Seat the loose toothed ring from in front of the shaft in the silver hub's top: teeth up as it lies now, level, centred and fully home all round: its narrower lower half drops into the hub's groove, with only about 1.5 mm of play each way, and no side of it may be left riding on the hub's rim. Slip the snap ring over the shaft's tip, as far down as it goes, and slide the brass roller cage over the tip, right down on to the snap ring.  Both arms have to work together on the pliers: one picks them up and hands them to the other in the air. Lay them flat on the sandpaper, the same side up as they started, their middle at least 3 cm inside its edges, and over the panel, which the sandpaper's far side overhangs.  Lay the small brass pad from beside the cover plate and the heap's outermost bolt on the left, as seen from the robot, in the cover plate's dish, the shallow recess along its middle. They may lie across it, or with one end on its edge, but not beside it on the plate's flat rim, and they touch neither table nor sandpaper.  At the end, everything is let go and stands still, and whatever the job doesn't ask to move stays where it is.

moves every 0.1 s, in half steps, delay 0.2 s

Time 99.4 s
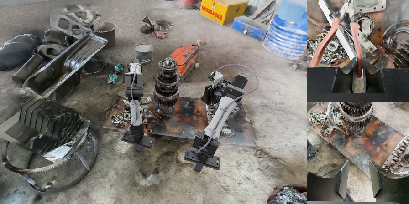C546 R575663419451544575585502553041 L474722497495594534597497523013

L451532604520450517490
L454530599520452517490
L454532601521452521490
L456536600522450522490
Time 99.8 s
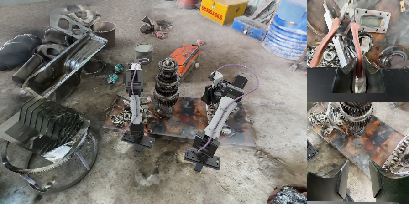C546 R575663419451544575585502553041 L471728508488593535592498539013

L459532589522454522490
L460536586522452524490
L458538585526450528490
L458528574523456526490
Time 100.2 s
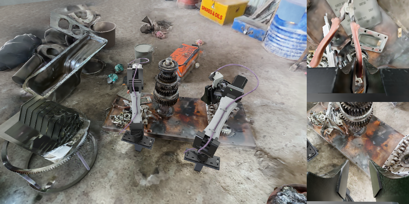C546 R575663419451544575585502553041 L470735521476590536582499557013

L460534572526454529490
L459536568527450533490
L460542572532446540490
L460548567533446544490
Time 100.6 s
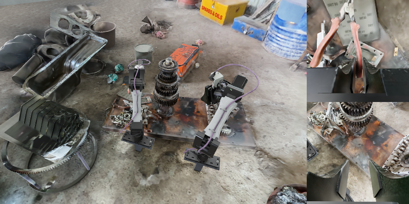C546 R575663419451544575585502553041 L469742528465587536573501568013

L461548556532446549490
L457544549533446550490
L455544544534446554490
L457542535533448557490
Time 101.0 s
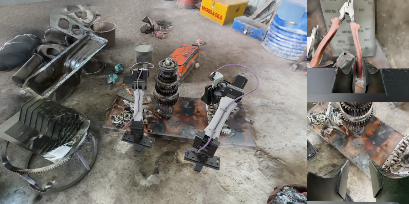C546 R575663419452544576585502553041 L470753536447578535558504581013

L456524520528458548490
L456520506520466542490
L455514496513474534490
L455520496510478530490
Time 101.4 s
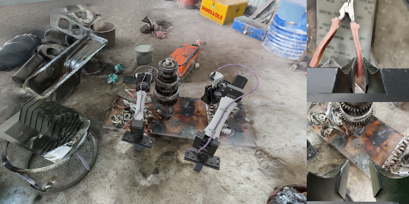C546 R575663419452544576585502553041 L471762542432565533544501590013

L456526487505482530490
L458526486505484528490
L462526487502486527490
L464528486502486525490
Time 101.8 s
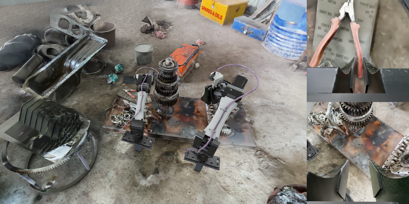C546 R575663419452544576585502553041 L470764543428561532540499592013

L465530484499488523490
L467534481498488521490
L469536481498488520490
L468532479497488518490
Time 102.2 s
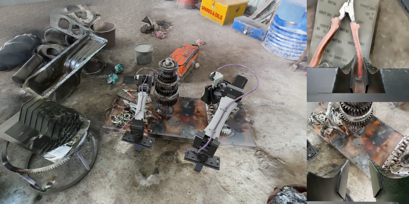C546 R575663419452544576585502553041 L469766544425558532538499592013

L470530478497490518490
L469526476495492516490
L469526476495492516490
L469526476495492516490
